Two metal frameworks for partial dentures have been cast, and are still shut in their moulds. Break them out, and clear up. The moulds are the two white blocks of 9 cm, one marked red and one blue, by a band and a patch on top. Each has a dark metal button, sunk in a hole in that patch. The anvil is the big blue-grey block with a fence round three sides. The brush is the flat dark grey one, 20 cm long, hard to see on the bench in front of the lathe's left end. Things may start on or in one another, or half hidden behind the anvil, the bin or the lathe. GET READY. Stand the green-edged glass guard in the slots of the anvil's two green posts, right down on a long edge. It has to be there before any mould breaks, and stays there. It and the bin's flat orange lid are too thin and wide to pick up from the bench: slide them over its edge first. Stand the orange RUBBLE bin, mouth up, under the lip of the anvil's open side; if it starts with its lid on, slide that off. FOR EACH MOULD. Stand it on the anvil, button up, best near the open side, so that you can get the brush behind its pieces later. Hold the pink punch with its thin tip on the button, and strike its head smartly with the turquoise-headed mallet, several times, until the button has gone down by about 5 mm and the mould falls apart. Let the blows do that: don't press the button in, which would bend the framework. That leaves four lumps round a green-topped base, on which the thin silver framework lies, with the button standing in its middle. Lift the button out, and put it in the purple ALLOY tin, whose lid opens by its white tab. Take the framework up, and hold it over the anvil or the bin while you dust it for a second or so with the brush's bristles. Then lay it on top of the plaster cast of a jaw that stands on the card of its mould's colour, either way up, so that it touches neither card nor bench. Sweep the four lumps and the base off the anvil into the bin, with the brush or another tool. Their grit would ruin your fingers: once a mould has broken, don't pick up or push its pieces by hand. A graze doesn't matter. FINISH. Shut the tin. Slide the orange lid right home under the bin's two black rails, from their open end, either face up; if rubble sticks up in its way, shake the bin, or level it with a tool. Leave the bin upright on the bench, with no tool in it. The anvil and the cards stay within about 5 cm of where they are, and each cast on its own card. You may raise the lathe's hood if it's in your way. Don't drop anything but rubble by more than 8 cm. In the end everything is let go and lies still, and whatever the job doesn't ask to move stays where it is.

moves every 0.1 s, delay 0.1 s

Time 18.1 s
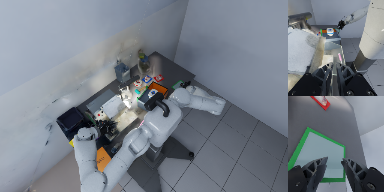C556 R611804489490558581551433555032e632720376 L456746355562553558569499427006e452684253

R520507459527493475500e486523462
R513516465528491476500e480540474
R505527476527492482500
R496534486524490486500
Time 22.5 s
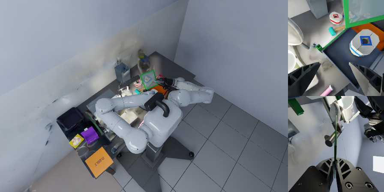C556 R526743458406472484528458413003e624726409 L506769419489586549598500522068e442696358

R459489481528477485498 Le506471502
R466492485528478484498 L497498502
R472494488528478483498
R478495493528479482498
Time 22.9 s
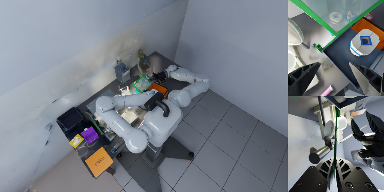C556 R511741450414508449550484415003e616713427 L506769419489586549598500522068e443691358

R482496496528479482498 Le506480501
R487498499527480482498 Le506479501
R490500501527481481498 L497499502
R493500503526483482498
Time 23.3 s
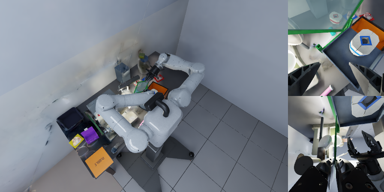C556 R505742449440552438571498430003e604696440 L506769419489586549598500522068e445687358

R495499504524484484498
R497499502516488489498
R498499501510493493498 Le504488500
R500500501505497496498 Le504489500
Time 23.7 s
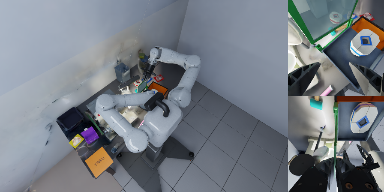C556 R504742450465578448583500445003e593683444 L506769419489587549598500522068e445686358

hold
hold
hold
hold
R500501500
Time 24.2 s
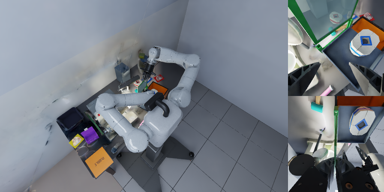C556 R504742450468580449584500446003e592681444 L506769419489586549598500522068e446684358

R500502500
R500504500
R500506500
R500508500
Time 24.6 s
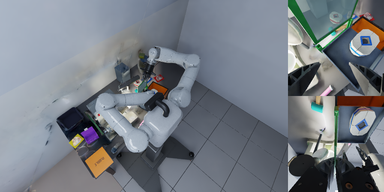C556 R503743450468580450584500446003e592681444 L506769419489586549598500522068e446683358

R500510500e497494499
R503510503e497493499
R505507506
R500507501503501498498
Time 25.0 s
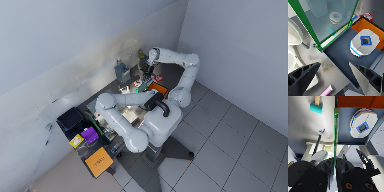C556 R504746451468580449585500447003e591680444 L506769419489586549598500522068e446683358

R497509495507501496498
R498506496505500497498
Re497493499
Re498494499
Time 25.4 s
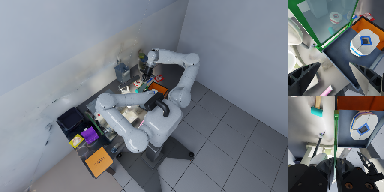C556 R503748450470584454584500446003e591678444 L506769419489586549598500522068e446683358

hold
hold
hold
R500505500 L505500501500505501473
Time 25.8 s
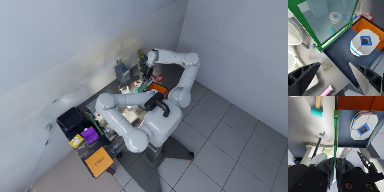C556 R503748450470584454584500446003e590677443 L506769419489586549598500522068e446683358

R499510500501500500498 L510499502499510502473
R499516499502500499498 L522499504499524505485
R499519498 L532498507499535507500
R499517498501500499498 L535500502498541508500
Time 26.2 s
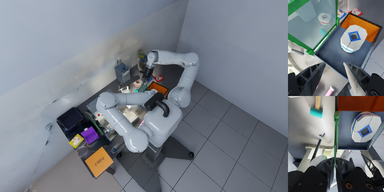C556 R503753449471585455584500446003e589677444 L514769420498587550600505495043e447682359

R499514498e493495501 L535500501498545509500e504504505
R499508499e495494500 L532504494498546509500e500511504
R500502500 L533506489498545507500
R500501500501500500520 L526509481498545507500
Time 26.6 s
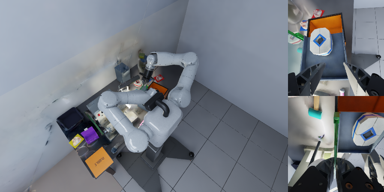C556 R502757449471585456584500446003e588677444 L528770419518589542573516433043e450682361

R500501500501500500520 L521511476497545507500
R501501499500500499514 L513516470497546508500e513480503
L506518467498548509500e518474503
R503493503 L494522465499548509500
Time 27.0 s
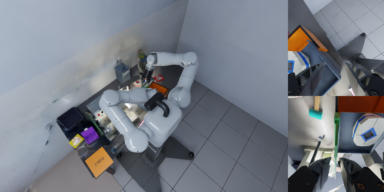C556 R502757449471585456584501446021e588676444 L538774408532592521512518402043e453680363

R505486507 L488523467499546508500
R503479514499503501500 L478526467500545508500
R502477516497506502500 L473527467500545507500e501503503
R493479525489517503500 L468529467499545508500e496511503
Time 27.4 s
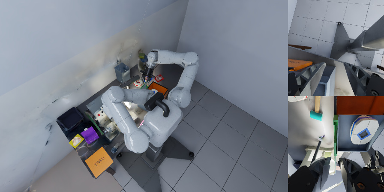C556 R504751452471585455583499444021e588676444 L532784394529596499444516419043e459673364

R486481532482527504500e495501502 L469528469499544507500
R484490540479536501515e493503504 L466528476499545507500
R483495543477540498515 L464527480499546508500e500516507
R482505541477541495508 L463525489501545508500e494522506
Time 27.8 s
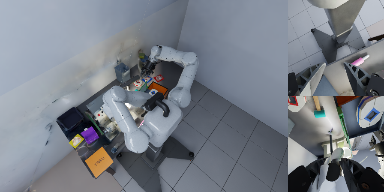C556 R498743465447570452553483417032e587677444 L518795383511598484403507475043e460676366

R482513540477542491500 L469525491501545506500
R484521533479541488500 L470522496501542506500
R486527529481541485500 L472520498500538506500e491523501
R489534519482540482500 L480513499500526504500e486523498
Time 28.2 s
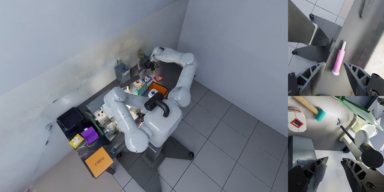C556 R490749482431566471490451413036e586680446 L503805382489599487408495540043e460682368

R492538512483538480500 L492509497499514501500
R495542504484535479500 L498504498500506500500
R497545500485534477500 L501502498
R502551497484536475500e455485504 L501501498
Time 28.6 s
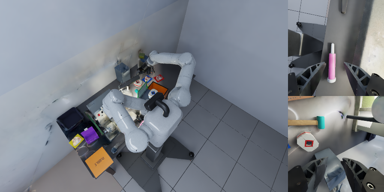C556 R487764489439579491435444448036e581680447 L499808382484598490418493557043e457687368

R505554496484539473500e447489504
R510555493484542472500e445497503
R512554490485543472500e445507503 L502500499
R514551486487543473500
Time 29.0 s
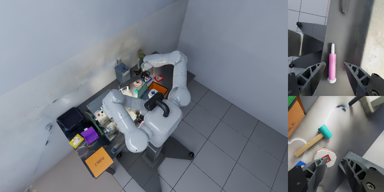C556 R489782488466594499406466506036e563677449 L499808382484598490418493557043e456687368

R512545484490540476500
R513537484492536479500
R513533484493533480500
R509523489495523486500
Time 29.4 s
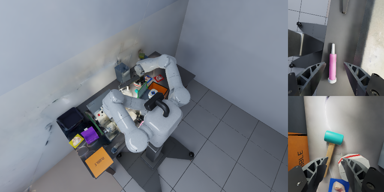C556 R495799482498600495422502563036e546684449 L499808381484598490418493557043e456687368

R505515492498513491500
R503507496499506496500
R499503497
R499500499
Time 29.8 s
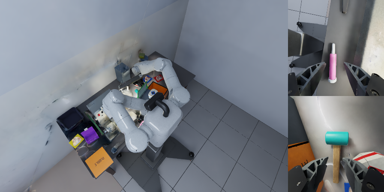C556 R497804480508599491435512575036e540690448 L499808381485598490418493557043e456687368

R500500499
hold
R499509499 L501507499500501500500
R499519499 L502513498500503500500
R500525499 L501517498
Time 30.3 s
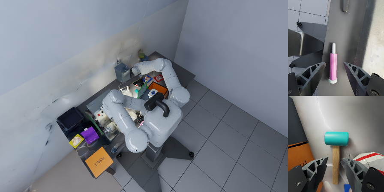C556 R497806480508599491435512575036e539692448 L500809381485598490419493558043e457689368

R500525498 L500518499
R500515499 L499511500
R500505499 L499504500e498507500
R499500500500501500474e494497497 L499501501500500501466e497505499
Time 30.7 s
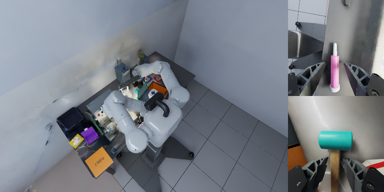C556 R497814480508599490435513575036e537697448 L500814381485598490419493559043e457693369

R499500500500500500474e493496497 L500500501500500500466
R500492503502499500485 L500500501500500500480
R500484502501500500490 L499500501500500500492
R497467506502498507490 L499492501500500500492
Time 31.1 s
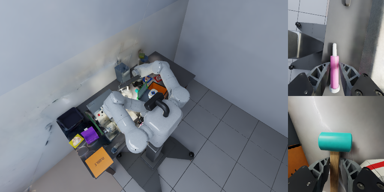C556 R497812479508599490435512575021e537694448 L500815381485598490419493559018e456694369

R497455512503496513490 L500484501500499500491
R497442514505494521490 L508470506503491496490
R497436514507492526490 L515461510505483492490
R501434508507490529490 L522452519510475487490e472480473
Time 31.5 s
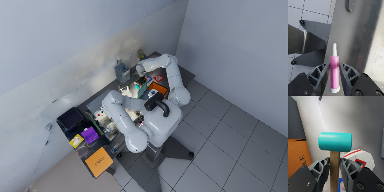C556 R496794484487599497428493569021e553681448 L503806382490599490414496550018e454689366

R503434504508489530490 L528448525515471484490e467486467
R508436496508489530490 L529448531519474482490
R509437491508488531490 L528449534521479483490
R514448492507491526490e585540473 L525452539525485485490
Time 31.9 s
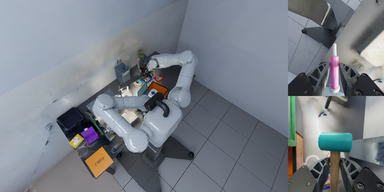C556 R498769485448586503428455552021e586675443 L513786393513598514402511514018e443683355

R506463489505493520490e556535478 L514472523516494492490
R501462482505490522490 L513474523516496492490e489512490
R504468487504492517490 L509481519513497494490e491512493
R519465485507492518490 L512479525518501494490
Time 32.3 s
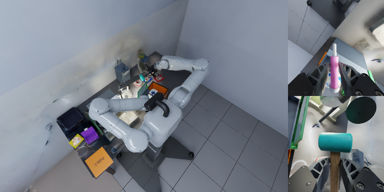C556 R501754479425566500439430537021e608682433 L520773406523588541403522507018e438684349

R526458474510487525490 L513472542529503494490
R535460466510486525490 L511473547533506496490
R535462464510488525490 L509478547533509500490e499519505
R533467464509489523490 L506483547533510503490e502522509
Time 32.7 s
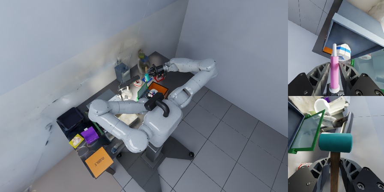C556 R510738467408537491462409513021e615673422 L525760424532560573405521524018e437688349

R531471467508490521490 L504486547532510503490
R521478478505494516490 L501496537524508503490
R514485488502498510490e504497491 L499502529518506503490
R507492495500500505490e498492497 L500510516510503502490
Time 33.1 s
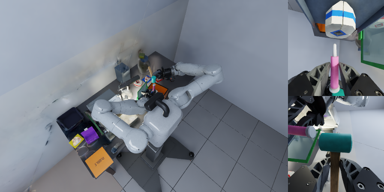C556 R520728455403515480486401497021e622675413 L527753442543527587410503543018e439695354

R504499499 L498518506503500501490
R502499501 L500513501
R502498501 L499505500
R502498502
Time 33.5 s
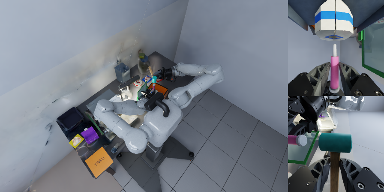C556 R521727454403513479487401497021e622674413 L527758445544522587411500545018e441699356

R502498502
R502499501
hold
hold
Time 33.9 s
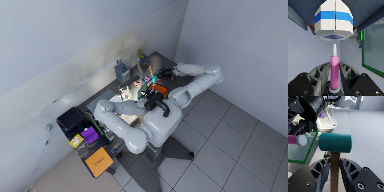C556 R521727454403512480488401498021e622673413 L527758445543522587411499545018e441699356

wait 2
R500499499 L500506499
R500498497 L501512498498500500490
R500496497 L500516498497500501490
R500495499 L501515498
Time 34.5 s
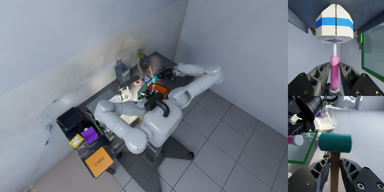C556 R521726454403512480488401498021e621674413 L527760444543523587410500544018e441700356

R499540500e493512522 L501510499
R499586500e486535544 L501504500
R501537496497499498490 L500502500
R501460497 L500502500
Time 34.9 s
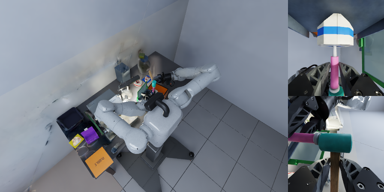C556 R521741454403512480489401497021e619678419 L527763443544524587411500545018e441702357

R500443501 L500502501
R499460499e496473483 L500503501
R500529499e492506516 L500503500
R500588499 L500503500
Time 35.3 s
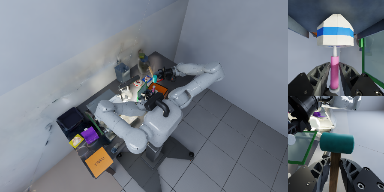C556 R521727454403512481489401497021e619670414 L527763444543524587411500545018e441702357

R500538496497500499490 L500503500
R500456497 L500503499
R500440501 L499501500
R499460500e493470484 L500502500
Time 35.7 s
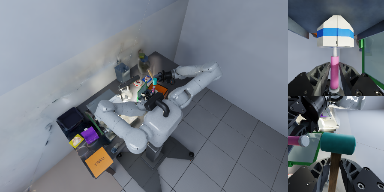C556 R521732454403511481488401499021e618673419 L527764444543524587411500545018e441702357

R500531499e492508518 L500502500
R500593499 L500502499
R500538496497499498490 L500502499
R500453497 L500502499
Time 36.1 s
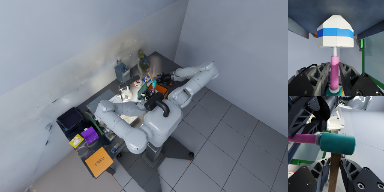C556 R521743454403512480488401497021e616675422 L527764444543524587411500545018e441702357

R500442501e495459475
R499470499e493475488
R500493498
R500498499
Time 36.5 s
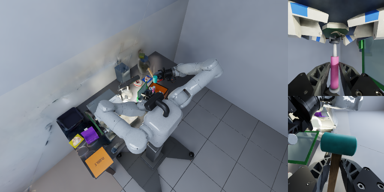C556 R521727454403512480488401497021e615666416 L527764444543524587411500545018e441702357

hold
hold
hold
hold
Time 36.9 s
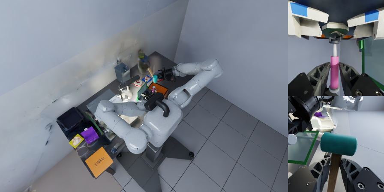C556 R521727453403513480488401497021e615665416 L527764444543524587411500545018e441702357

hold
R497503506500502499490 L500493500499500500490
R493505512500504497490 L500486500
R484513526500508493490 L502481491496501501490
R477519537501512489490 L505482482492503502490
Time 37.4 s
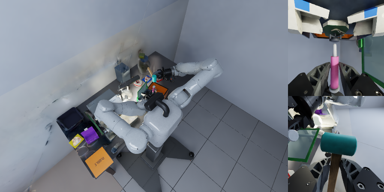C556 R519729458402516485484401499021e614665417 L527763443543527586410501544018e441699356

R472527543500514485490 L509489465484505504490
R470532545498516483490 L510497453478506506490
R470538541496517481490 L511500446476508507490
R472541536495517479490 L507504445474508509490e496473485
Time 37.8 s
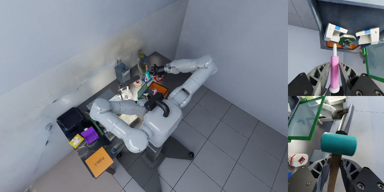C556 R508741477408538508462408507021e608666425 L530763427545554571413508549018e438688351

R474545529493517477490e476512529 L501510446474507511490e500478490
R476548524491517475490e471518533 L498513449475507512490
R480553514489516474490 L491521453475506515490
R482555508487516474490 L485526457476506516490
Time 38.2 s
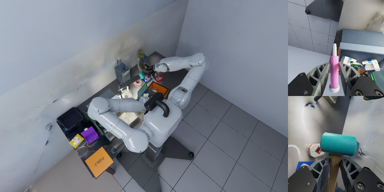C556 R499759490432569524437428530021e597671436 L529770403538584538416514552018e440679349

R488560498485514472490 L476534465478505518490e518497519
R492561493485513472490 L470540470480504520490e520505525
R498562487484513472490 L467545475482503520490
R500561484483512473490 L463547480484503521490
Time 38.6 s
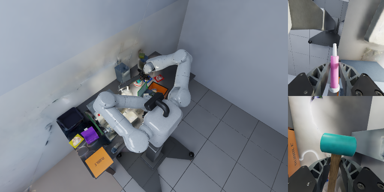C556 R495782489469594516427465559021e569673446 L518786387514599506417508554018e448677357

R502558480483511475490e433542507 L461547487488503520490
R504555479484511476490e440551501 L461545491490504518490
R503547484488508484490 L472540495493502512490e512530516
R502540492494504491490 L484534499497501507490e503533510
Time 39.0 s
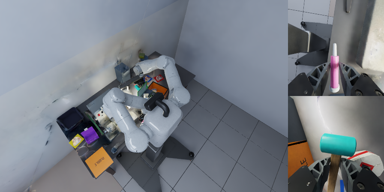C556 R496803480503600494433506574021e544687449 L503804382487598489419495558018e458684368

R504527498498502496490 L495524498
R502517499 L500516498
R501506501 L501507501
R501502501e496499498 L501502501
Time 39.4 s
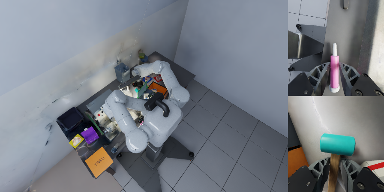C556 R496813479508599491435512575021e537696448 L500813381482598487420493559018e459692370

R501500501500501500514e496498498 L501500501500500500520
R501499503501500499513 L501499501500500500520
R501498503501500500509 L500499501500500500514
R502499502
